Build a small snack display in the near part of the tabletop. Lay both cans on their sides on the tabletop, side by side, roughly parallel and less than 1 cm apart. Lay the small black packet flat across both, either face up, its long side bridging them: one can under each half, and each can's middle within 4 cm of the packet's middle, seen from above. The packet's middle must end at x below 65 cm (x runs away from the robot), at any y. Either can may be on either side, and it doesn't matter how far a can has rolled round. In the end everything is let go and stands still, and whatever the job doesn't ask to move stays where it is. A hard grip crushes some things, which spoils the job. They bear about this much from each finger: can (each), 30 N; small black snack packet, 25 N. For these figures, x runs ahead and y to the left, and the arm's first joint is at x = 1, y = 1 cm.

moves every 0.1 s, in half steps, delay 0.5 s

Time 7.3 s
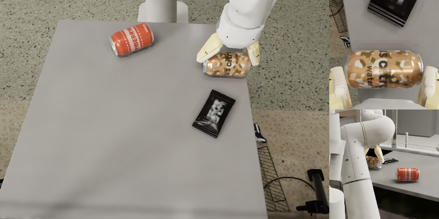C563 R543622344500600499600500494127e504560428

R481440501500492500504
R456450501498488499500
R436476504500484500500
R428484507500486500500
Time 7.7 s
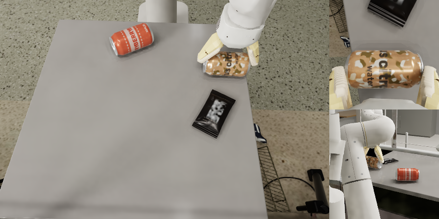C563 R543622344500600499600500494125e504560428

R428488507500486500500
R427494508500486500500e460482524
R427496508500486500500e463482526
R428496507500486500500
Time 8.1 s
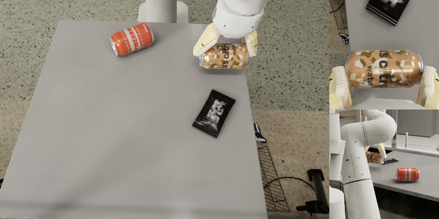C563 R538614344500600499600500502125e501560429

R426498506498484499500
R425498508499486497500
R426496510501486498500
R424498507500486500500e471490521
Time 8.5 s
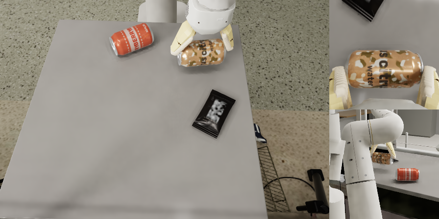C563 R524613346500600499599500513124e492557432

R425500508500486500500e475490521
R434504508500488500500
R444508506500488500500
R450508505500492500500
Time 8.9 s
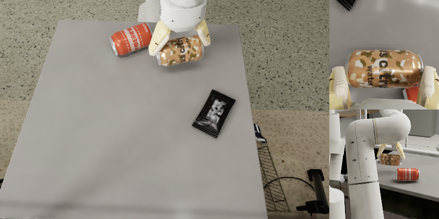C563 R510612347501600499597500525124e484554436

R461506504500494500500
R470504504500494500500
R482510504
R489516503500498500500
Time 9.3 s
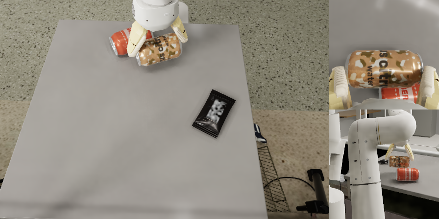C563 R496613348500600499593500536124e479553439

R492516502e509496505
R493512501500496500500e512496504
R502508501
R502510501
